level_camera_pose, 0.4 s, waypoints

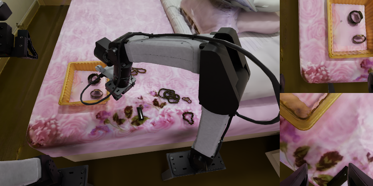R -50 463 337, -11 99 8, 61 0 79, 48. L -320 256 298, -4 89 46, 99 -2 13, 98. Camera 569, 6 80 60, 100 -7 0
R487616334489599508561500579048 L420564325496589546599498513098

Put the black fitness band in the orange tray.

R506619328496599513595500531049
